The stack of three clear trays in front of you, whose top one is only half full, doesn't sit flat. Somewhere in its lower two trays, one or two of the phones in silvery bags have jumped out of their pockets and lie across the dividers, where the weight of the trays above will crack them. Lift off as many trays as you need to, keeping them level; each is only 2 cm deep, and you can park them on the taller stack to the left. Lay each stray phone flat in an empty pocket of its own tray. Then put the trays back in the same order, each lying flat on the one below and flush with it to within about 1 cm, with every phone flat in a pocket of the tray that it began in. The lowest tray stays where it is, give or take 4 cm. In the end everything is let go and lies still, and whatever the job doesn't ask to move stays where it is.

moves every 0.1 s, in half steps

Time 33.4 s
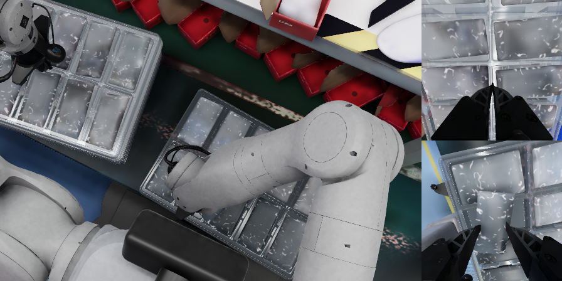C580 R495775267500600499563501577051e546648274 L411747335500600500469500405003e403613295

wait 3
R500482500500490500490
R500466500500480500490
R496468501500450500490e465442501
R494480502501424502490e451446503
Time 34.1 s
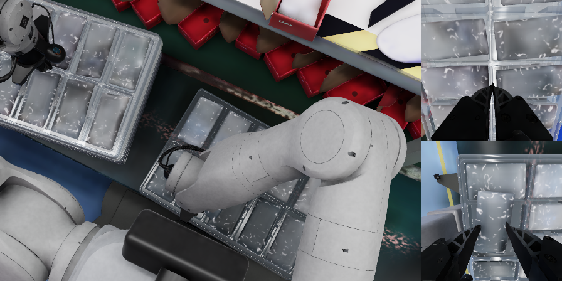C580 R495771268499600500548501588051e544642274 L411747335500600500469500405003e403613295

R502490501501414498490
R504496501501414498490
R500498500499414498490
R502498499499416498490e477486498
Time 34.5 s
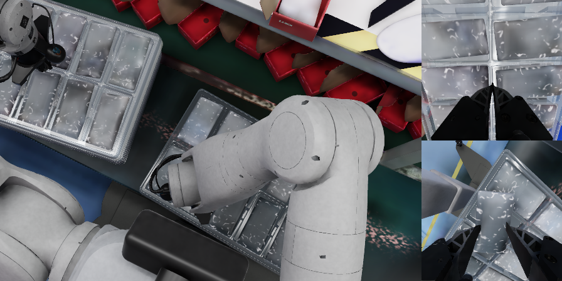C580 R495770268500600500478500597051e533634274 L411747335500600500469500405003e403613295

R501500504502416499490e487492499
R496502499500418500490
R497504497498416499490
R503506503499416498490e479498499
